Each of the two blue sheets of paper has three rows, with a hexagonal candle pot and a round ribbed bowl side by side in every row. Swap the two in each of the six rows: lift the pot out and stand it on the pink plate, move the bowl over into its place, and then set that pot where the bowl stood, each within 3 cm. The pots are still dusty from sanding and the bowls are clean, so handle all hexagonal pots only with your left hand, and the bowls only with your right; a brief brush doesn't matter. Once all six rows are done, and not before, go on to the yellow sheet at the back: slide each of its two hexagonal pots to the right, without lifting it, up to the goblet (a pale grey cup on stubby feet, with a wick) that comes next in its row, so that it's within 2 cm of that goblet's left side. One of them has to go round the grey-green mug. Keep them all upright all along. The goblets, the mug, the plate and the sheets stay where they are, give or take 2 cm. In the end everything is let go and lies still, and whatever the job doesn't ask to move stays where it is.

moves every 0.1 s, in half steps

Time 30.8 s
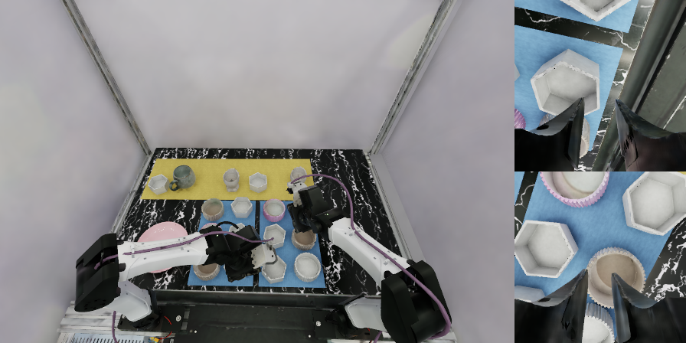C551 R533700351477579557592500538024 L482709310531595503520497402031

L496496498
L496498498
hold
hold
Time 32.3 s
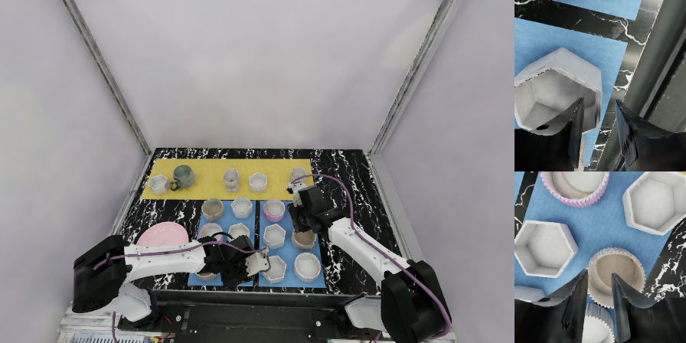C551 R533700351477579557592500538024 L478720308532595503519497402031

L533502519507498484500
L527498515505498488500
L521500511504498492500
L514500509504498494469
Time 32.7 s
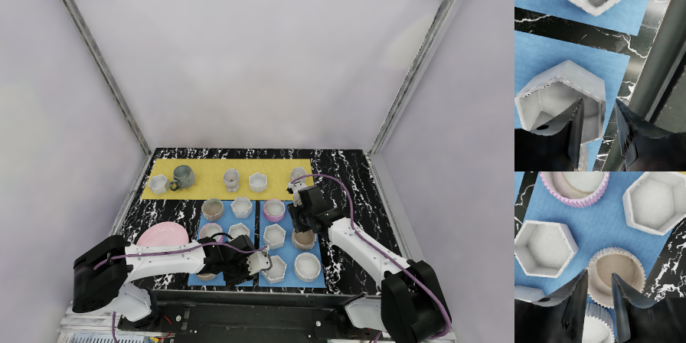C551 R533700351477579557592500538024 L481720310537593506520498402026

L510502508502498496469
L506502504502498498480
L500504500
hold
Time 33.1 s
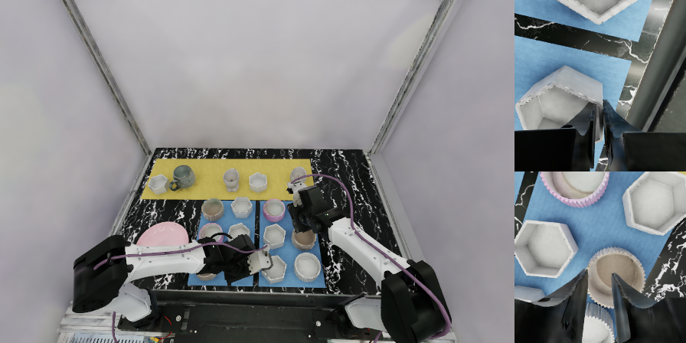C551 R533700351477579557592500538024 L482720311539592507519499402004

hold
hold
hold
L500490500
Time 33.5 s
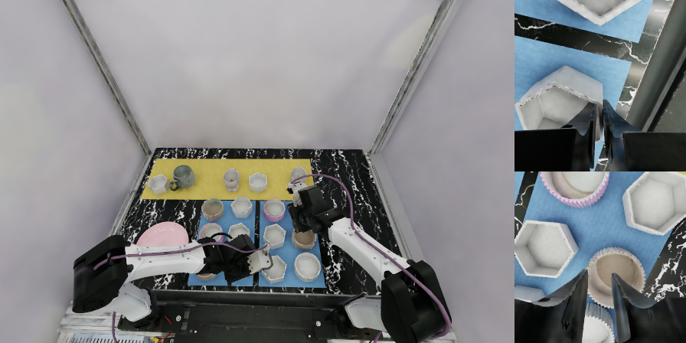C551 R533700351477579557592500538024 L482720311539592507520499402004

L500478500
L498430500
L498382500
L502354502
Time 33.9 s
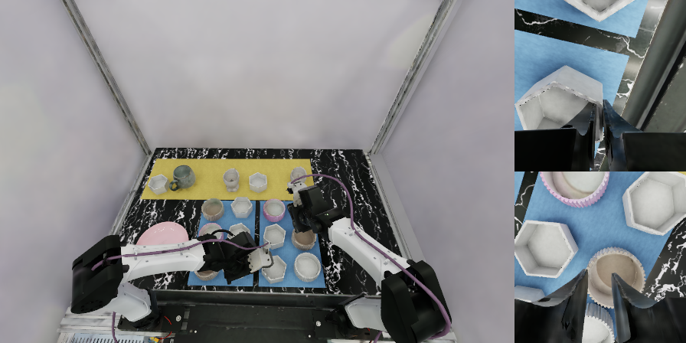C551 R533700351477579557592500538024 L482714311538592506520498402004

L502346502504500494497
L470386505502492498497
L438428507498486506497
L383454527496464508497
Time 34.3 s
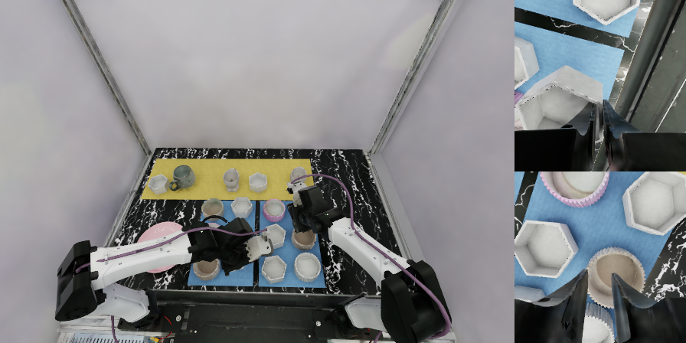C551 R533700351477579557592500538024 L481698313541591509524499403004

L348458549498448506497
L319468564500434504497
L305486563498430504497
L308504557496432506497
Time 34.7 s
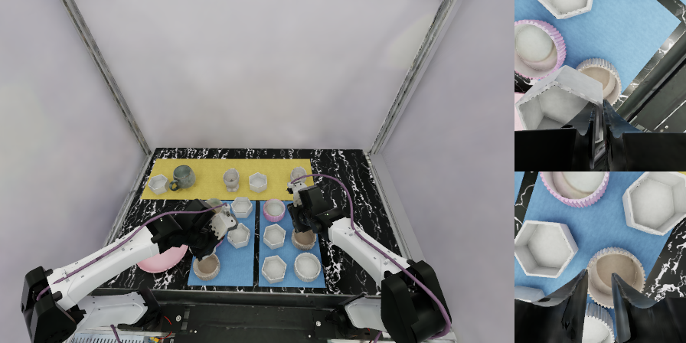C551 R533700351477579557592500538024 L455693325535590524558499419004

L314516552494436506497
L328518548494444504497
L338518547496448502497
L372526538498462500497
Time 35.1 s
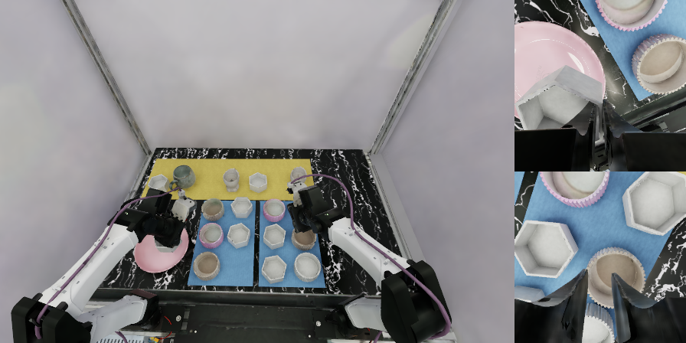C551 R533700351477579557592500538024 L429696334522592533584499446004

L401536528500474500497
L451558518500494498497
L483572513504504498497
L503576512506510498497
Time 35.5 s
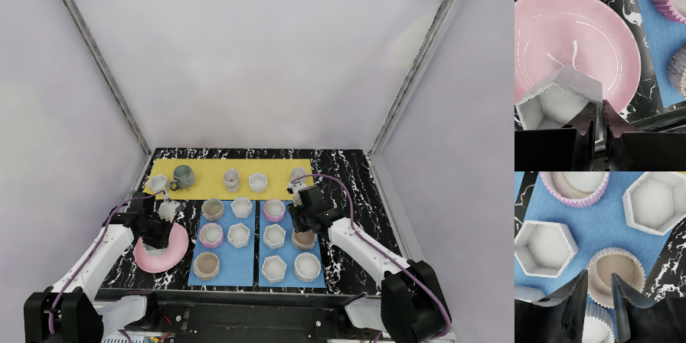C551 R533700351477579557592500538024 L416707335516593532591498459004

L505572514508510498497
L505552522510508498497
L505536524510508498497
L505516524512508497497
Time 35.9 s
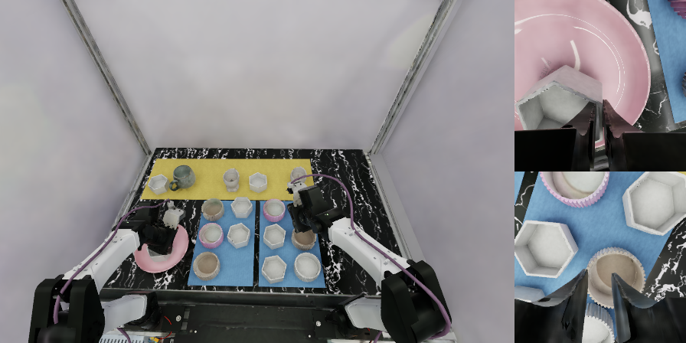C551 R533700351477579557592500538024 L416717335516593532591498458004

L505506520510506498497
L505500512508506498497
L504498508504506498497
L504498504502506498497
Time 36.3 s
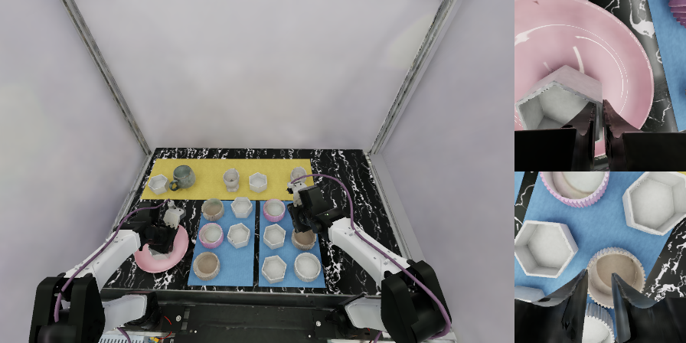C551 R533700351477579557592500538024 L416717337517592535591499458004

L504496502502506498497
L504496502502506498497
L502496502502506498497
L502496502
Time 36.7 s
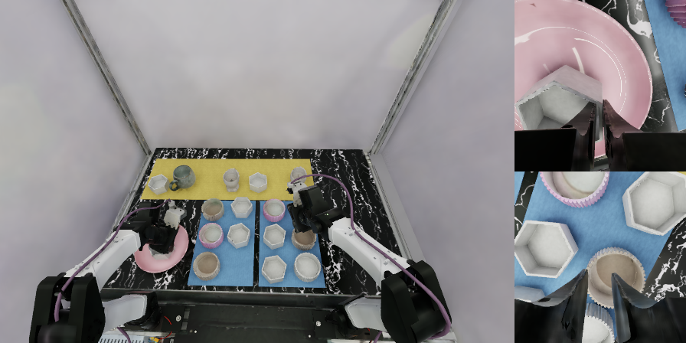C551 R533700351477579557592500538024 L416717337518592534590499457004

hold
hold
hold
hold
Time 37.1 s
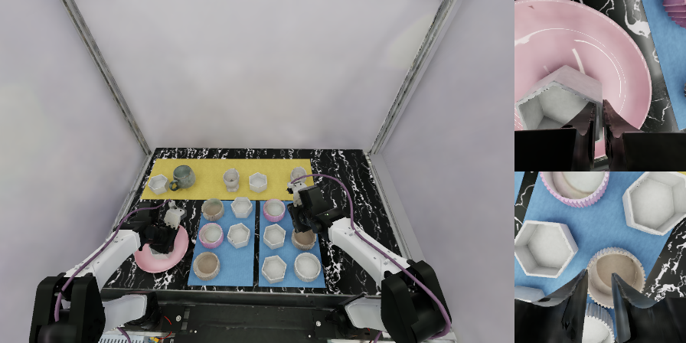C551 R533700351477579557592500538024 L416717337519592534589498455004

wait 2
L500500502
L498504502
L500506502
L500510502
L500510500500500500514
L500510498500500500509
L500512496498500500508
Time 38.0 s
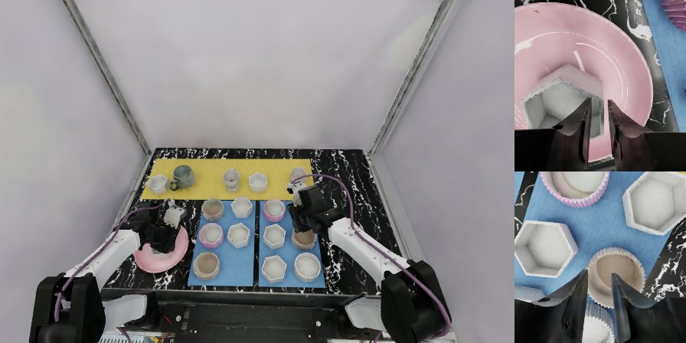C551 R533700351477579557592500538024 L416717338519591536590499455014

L500512494
L500512492
L500512490
L500512490
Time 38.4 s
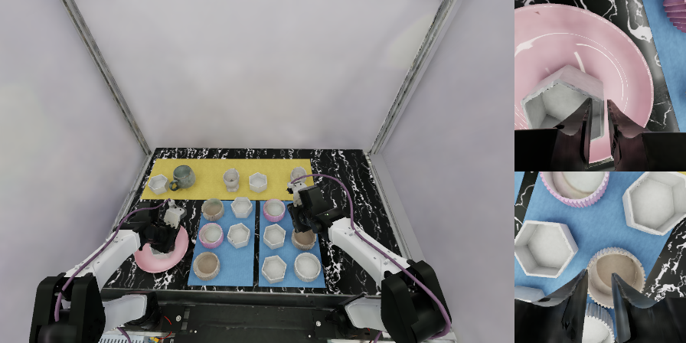C551 R533700351477579557592500538024 L416717338519591536590499456013

R488498497498498498500 L500506492496500500511
R478498493498496498500 L500498496498500500511
R427492479494484496500 L500466496498500500509
R384490465492474494500 L500434494
